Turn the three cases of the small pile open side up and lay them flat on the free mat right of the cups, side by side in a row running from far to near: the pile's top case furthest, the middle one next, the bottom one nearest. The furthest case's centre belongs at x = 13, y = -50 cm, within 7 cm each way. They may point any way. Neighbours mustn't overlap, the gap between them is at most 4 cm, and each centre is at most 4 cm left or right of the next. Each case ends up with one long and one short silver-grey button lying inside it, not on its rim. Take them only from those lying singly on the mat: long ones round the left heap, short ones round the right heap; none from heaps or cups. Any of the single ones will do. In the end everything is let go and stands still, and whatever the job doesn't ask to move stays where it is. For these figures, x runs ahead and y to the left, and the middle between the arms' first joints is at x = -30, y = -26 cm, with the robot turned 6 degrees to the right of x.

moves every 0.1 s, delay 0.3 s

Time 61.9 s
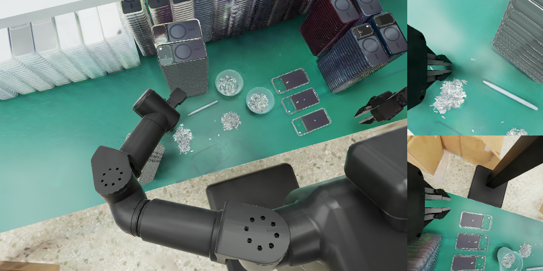C577 R646714315478597486447500585019e706607275 L462740311500600500580500439012e456637248

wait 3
L500502499500500500488
L500502499500500500488
L502502498
L502502498
L502501498
L502501498
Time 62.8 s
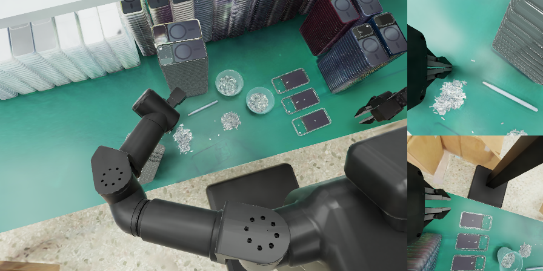C577 R646714315478597486447500585019e706607275 L462740311499600500580501439003e456637248

L502501498
L502501498
L502501498
L502501498
L502501498
L502501498
L502501498
L502501498
L502501498
L505492498
L508482498
L525475504503502498499
L544474507506503496499
L558480507506504495499
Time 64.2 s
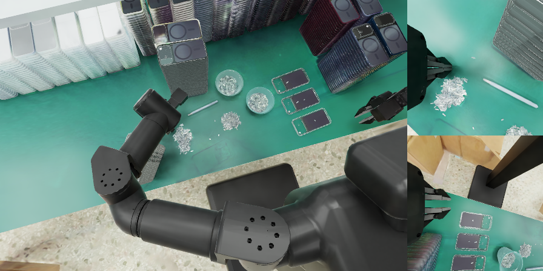C577 R646714315478597486447500585019e706607275 L464738310500600498579499439002e456636248

L561486506506504494499
L565488506506505494499
L564488505506505494499
L565487505506505494499e510519509
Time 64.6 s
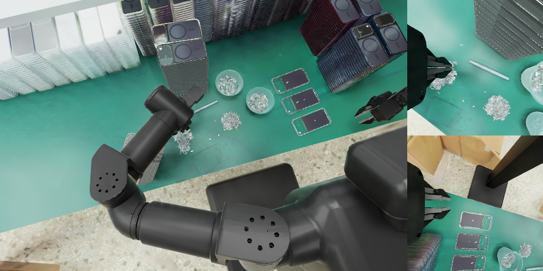C577 R646714315478597486447500585019e706607275 L483731311506600505577499436002e456636247

L563488504506505494499e513521511
L565488505506505493499
L563488505506505494499
L564488505506505494499
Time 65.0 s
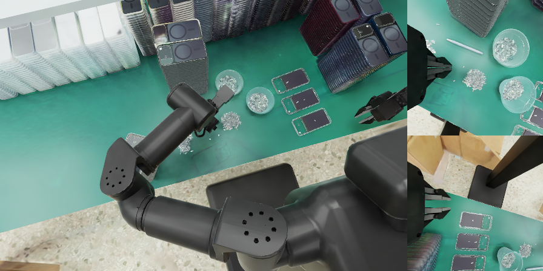C577 R646714315478597486447500585019e706607275 L510727312515598512572498431002e459642252

L564489504506505494499
L565491504506504494499
L565494504506504493499
L565498504505505493499e529516521
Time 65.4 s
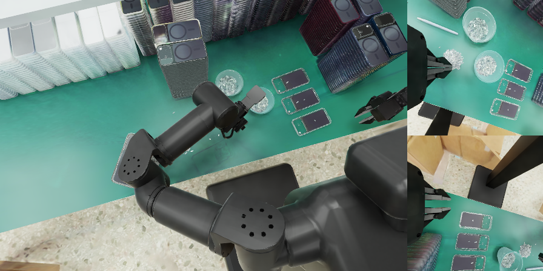C577 R646714315478597486447500585019e706607275 L540722314525595519567498425002e469652260

L563502503505505494499e532515520
L563506503505505495499
L563509502505504495499
L563511501505504494499
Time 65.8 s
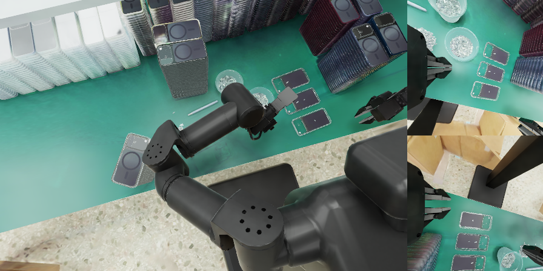C577 R646714315478597486447500585019e706607275 L567721315536590525561498421002e481660267

L562513501505504494499
L556514501504504495499
L552515501504504496499
L533521501503502498499e526511499
